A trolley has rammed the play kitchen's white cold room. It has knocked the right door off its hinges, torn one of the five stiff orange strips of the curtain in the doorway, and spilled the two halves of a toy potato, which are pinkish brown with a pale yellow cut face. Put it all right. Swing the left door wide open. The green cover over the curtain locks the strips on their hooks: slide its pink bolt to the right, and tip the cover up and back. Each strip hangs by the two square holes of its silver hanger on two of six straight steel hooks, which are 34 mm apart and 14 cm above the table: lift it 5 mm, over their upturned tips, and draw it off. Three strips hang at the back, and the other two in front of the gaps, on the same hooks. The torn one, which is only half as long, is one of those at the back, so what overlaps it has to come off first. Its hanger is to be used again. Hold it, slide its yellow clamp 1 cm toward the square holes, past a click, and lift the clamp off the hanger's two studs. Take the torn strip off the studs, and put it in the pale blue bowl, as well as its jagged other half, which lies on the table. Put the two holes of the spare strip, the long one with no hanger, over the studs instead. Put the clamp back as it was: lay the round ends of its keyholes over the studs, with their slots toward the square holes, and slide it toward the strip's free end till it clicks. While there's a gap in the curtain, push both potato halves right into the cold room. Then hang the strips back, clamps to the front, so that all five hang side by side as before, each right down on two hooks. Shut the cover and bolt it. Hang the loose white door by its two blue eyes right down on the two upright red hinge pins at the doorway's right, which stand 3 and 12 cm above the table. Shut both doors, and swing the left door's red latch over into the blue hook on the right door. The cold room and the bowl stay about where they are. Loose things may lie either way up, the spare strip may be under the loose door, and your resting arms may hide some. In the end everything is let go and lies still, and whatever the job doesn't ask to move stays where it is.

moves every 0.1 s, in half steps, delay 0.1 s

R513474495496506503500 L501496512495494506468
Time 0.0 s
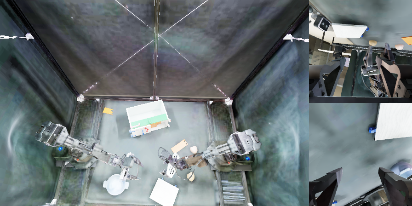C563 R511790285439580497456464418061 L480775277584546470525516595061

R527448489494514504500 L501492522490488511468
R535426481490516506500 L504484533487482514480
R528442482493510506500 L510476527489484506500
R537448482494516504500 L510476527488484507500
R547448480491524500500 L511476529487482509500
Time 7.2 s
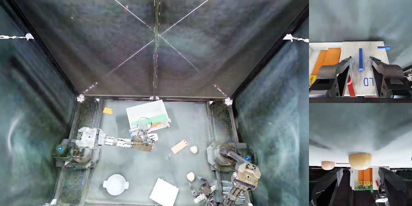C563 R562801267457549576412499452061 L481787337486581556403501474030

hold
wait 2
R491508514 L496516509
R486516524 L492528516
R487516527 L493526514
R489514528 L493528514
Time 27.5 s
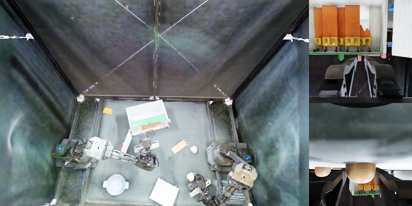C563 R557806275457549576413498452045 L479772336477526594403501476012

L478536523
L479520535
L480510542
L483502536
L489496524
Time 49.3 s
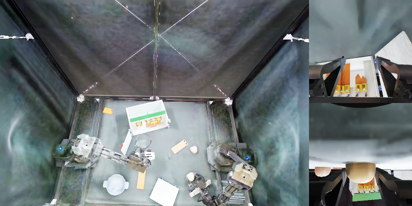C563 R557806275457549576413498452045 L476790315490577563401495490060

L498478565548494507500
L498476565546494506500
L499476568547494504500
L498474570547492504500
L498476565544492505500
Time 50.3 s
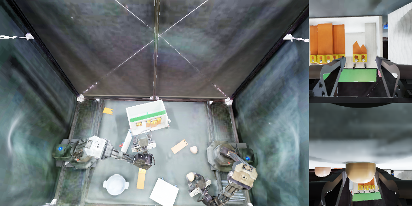C563 R557806275457549576413498452045 L476782339479532592402499478060

L498492523516498503500
L499492522514498502500
L497494521515498505500
L498494519516498503500
L498492519514500502500
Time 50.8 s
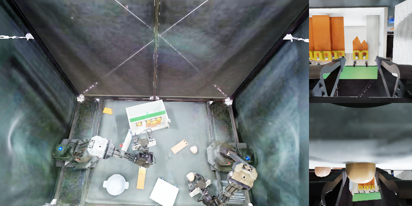C563 R557806275457549576413498452045 L476781343477522595403500477060

L499494513510500502500
L498496508505500503500
L496500503505500504500
hold
hold
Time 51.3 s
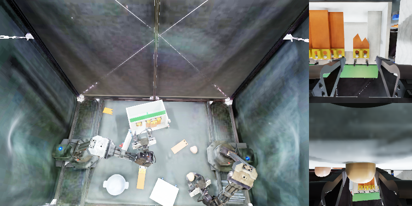C563 R557806275457549576413498452045 L476780345477519595403501476060

hold
hold
hold
hold
hold
hold
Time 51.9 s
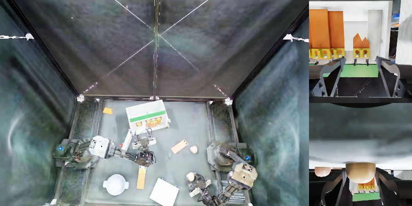C563 R557806275457549576413498452045 L475780345477517596403501476060

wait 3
L498500514
L493500530
L491500538
L491496538
L492490532
L495488520
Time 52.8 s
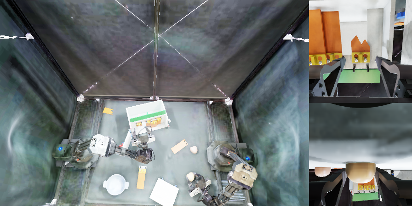C563 R557806275457549576413498452045 L474781350476516596403498476060

L497488516
L497490516
L496490518
L495490520
L497488521
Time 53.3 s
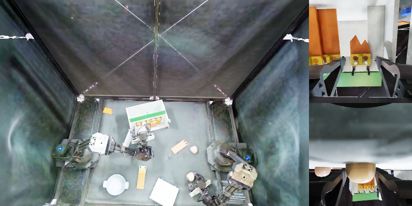C563 R557806275457549576413498452045 L473781354477516596403498477060

L498488514
L498488508
L500488504
L501490503
L501488503
L501488503
L501488503
L501488503
L501488503
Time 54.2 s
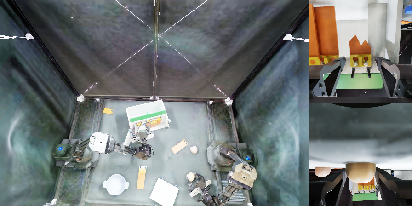C563 R557806275457549576413498452045 L472781355477516596403498477060

L499492502
L499496502
hold
hold
hold
L500500500500500500468
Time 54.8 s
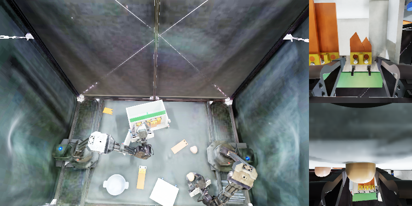C563 R557806275457549576413498452045 L472780356477517596403500476060

L500500500500500500468
L500500500500500500480
L500500500500500500486
L500500500500500500486
L500500500500500500486
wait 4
L501494498
L500488496
L502490490
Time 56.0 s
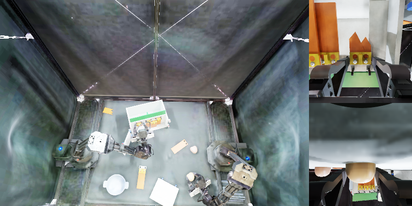C563 R557806275457549576413499452045 L472780356477517596403500476043

L503492484
L506496483
L508496479
L509498476
L508500477
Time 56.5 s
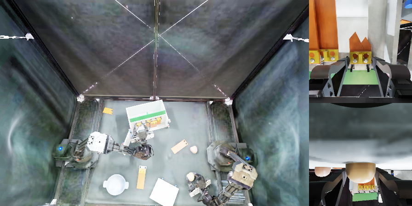C563 R557806275457549576413498452045 L472778354476517596403501476043

L506500483
L505502489
L506502492
L506502492
L503502493
L503504493
L503504493
L503504493
L503504493
L503504493
L503502493
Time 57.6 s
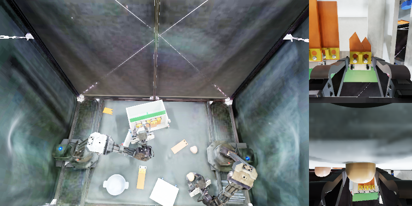C563 R557806275457549576413499452045 L473778353476517596403501476043

L503502495
L504504497
hold
hold
hold
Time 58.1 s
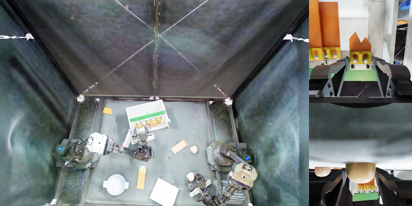C563 R557806275457549576413499452045 L473778352477517596403501476043

L501504498
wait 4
L503502495502502501490
L505502489502504501490
L506500487
L506498487500504500490
L508498484500506500490
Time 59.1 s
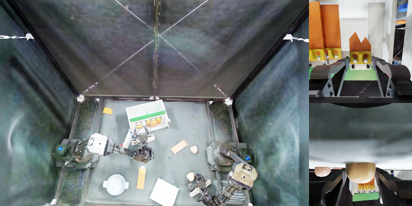C563 R557806275457549576413499452045 L474778351477516596403500477043

L509500482500506500490
L509500482499506497490
L506500487
hold
hold
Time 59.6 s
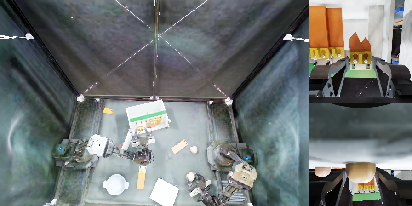C563 R557806275457549576413499452045 L475779347481516597402500480043

hold
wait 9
L511474468495498497490
L522452435488496492490
L532456427479490484490
L533476434471488477490
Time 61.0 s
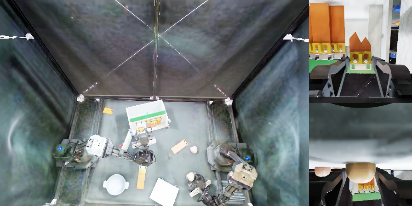C563 R557806275457549576413499452045 L477775343478522595403503477043

L530492450465486475490
L530500459463484476490
L531506462464484474490
L531510462464484474490
L530516463464484474490
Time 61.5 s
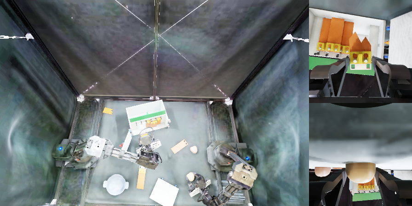C563 R557806275457549576413499452045 L483774332474549583408513464043

L533520463464484474490
L533524463463484476490
L534526461463484476490
L534532461463484476490
L532534460463484476490
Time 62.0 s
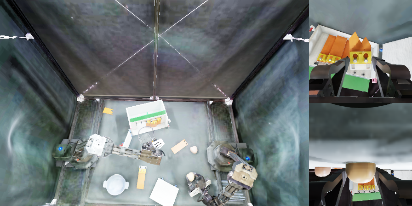C563 R557806275457549576413499452045 L490777324478574563417519448043

L534536461463484476490
L535534459464484474490
L537534460464484474490
L535532459462484473490
L532532460462484473490
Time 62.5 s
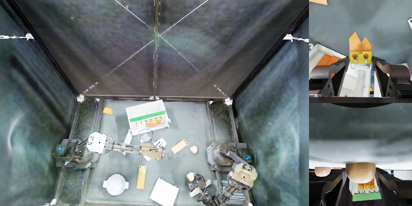C563 R557806275457549576413499452045 L497785315487592538428517433043

L530532459462484473490
L530534459462484473490
L533536458463484471490
L533542458464484472490
L533546458462482473490
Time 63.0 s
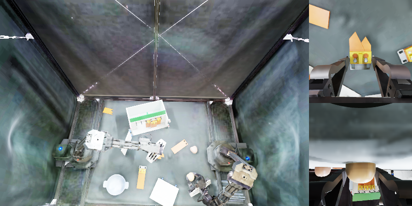C563 R557806275457549576413499452045 L504794307503599510440510421043

L526548468470486479490
L516544479481490484490
L511542485487494490490
L506532487491498496490
L502530492
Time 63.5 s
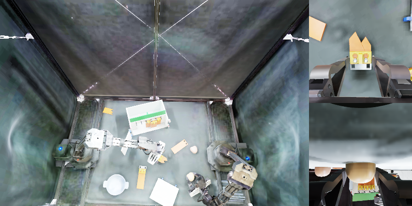C563 R557806275457549576413499452045 L508802302516599495448504415043

L498534495
L497536496
L498534495
L497532496
L497528496
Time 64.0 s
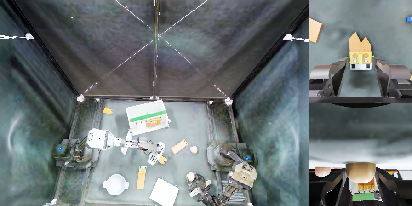C563 R557806275457549576413499452045 L508807302517598493448503415043

L497516496
L497506496
L498504495
L500504496
L502502496
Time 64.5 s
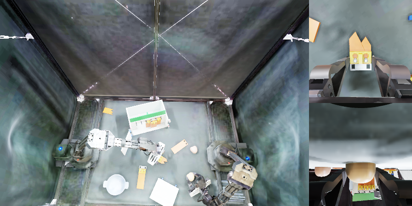C563 R557806275457549576413499452045 L508808302516598493448503415043

L502502496
L502502496
L502504496
L502504496
L502504496
L502502496
L501502498
L501504498
hold
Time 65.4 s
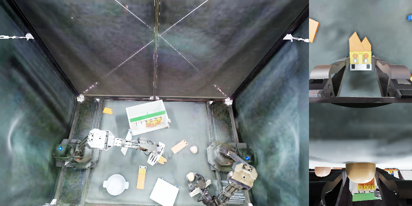C563 R557806275457549576413499452045 L508808301516598493448502415043

hold
hold
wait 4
L503500499500500500516
L500500500502500501516
L498502499502500501513
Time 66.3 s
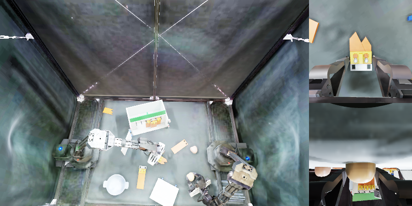C563 R557806275457549576413499452045 L508808301516598493448502415051

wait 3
L500498496
hold
hold
L501502498
L501508498
L501512498
L498514499
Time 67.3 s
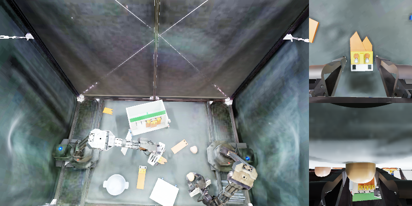C563 R557806275457549576413499452045 L508809302516599493448503415058

L498514499
L496514498
L496514500
L496514500
L494514499
L494514499
L494514499
L494514499
L494514499
L494514499
L494514499
L494514499
L494514499
R490458506497502501500 L492468503500500500500
R482416516 L492424507501500498500
R461418530494506504500 L483400517502502492500
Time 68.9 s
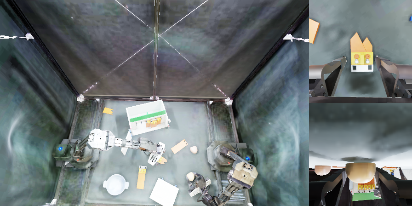C563 R557803276458549576412499452045 L508807302516599493448503415058

R447444546491510505500 L479396526502502486500
R438466553491512505500 L470408535502502486500
R454478536494506504500 L475440530502500490500
R455482534496504503500 L473446529504500491500
R447484537495504502500 L466440530505502489500
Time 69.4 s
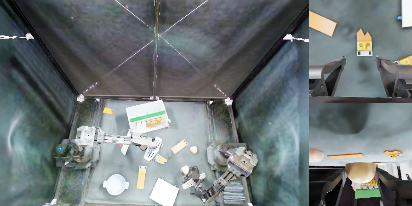C563 R547793285463553576409495459045 L504790306523597494447508415058

R435482549494508504500 L461428535504502486500
R449484533495504506500 L473446529502500490500
R446484530495502506500 L469452532504500491500
R437484530497500505500 L461450535504502491500
R427484543497504505500 L455436543506502487500
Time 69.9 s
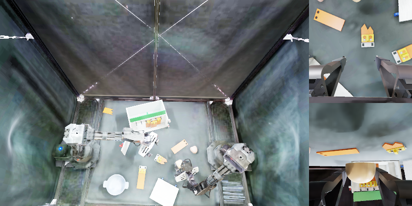C563 R538792294466554577407494463045 L499780311529596496447513416058

R445486532497504505500 L467456533504500491500
R443490531 L463462536505500494500
R436492534 L456460537506500492500
R426492545500500504500 L450450550508500488500
R444490534 L462466538506500492500
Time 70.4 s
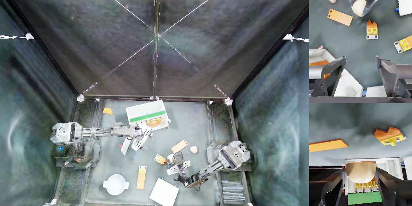C563 R525791304467555577406492466045 L490767319537593500448521417058

R443492533 L462470539508498493500
R433494535503496504500 L454468540508498493500
R425494547505496504500 L448462550509498491500
R444492535 L460474539507498494500
R442494535 L457482540507498494500
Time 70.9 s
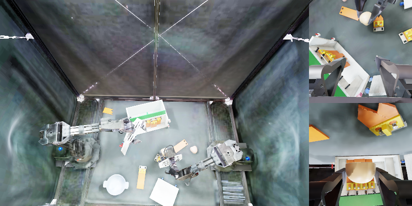C563 R514792314468553578406492466045 L481758328544590505451529418058

R432496537504494502500 L451480543510498494500
R424498548505494503500 L442478557511494494500
R444494535505496504500 L458484542509496495500
R442494535505496504500 L456492541508496497500
R432496537505492503500 L449496547510494498500
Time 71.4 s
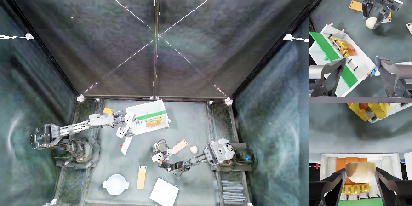C563 R504793323466551579407494464045 L472753336548587512455537419058

R422498548505492503500 L440494558512492499500
R442494539503494504500 L457500544509494500500
R443496537505494503500 L455506543508494502500
R434498537507492503500 L449512547509492504500
R423504546508490502500 L439512560509490504500
